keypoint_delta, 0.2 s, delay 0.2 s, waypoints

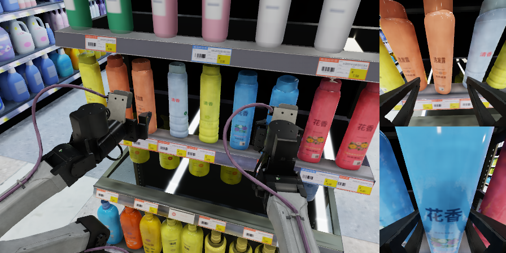R 235 390 606, 30 0 95, 95 1 -30, 61. L -156 384 660, 33 2 95, 95 1 -33, 85. Camera 765, 0 55 84, 100 0 0

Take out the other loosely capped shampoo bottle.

R504506508540499488462498512 L500499500503498499495498502
